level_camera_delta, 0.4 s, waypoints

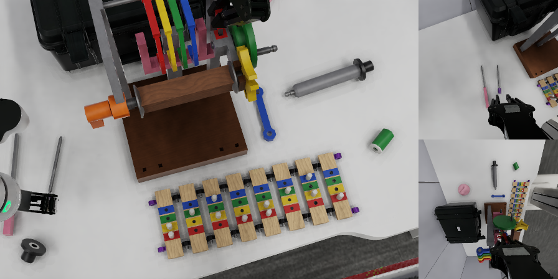R 13 534 337, -42 90 -11, 27 1 -96, 10. L -240 763 180, 2 98 18, 100 0 -10, 28. Camera 822, 0 94 34, 100 0 0

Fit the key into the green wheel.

R500503499500500500490 L500500500500500500501
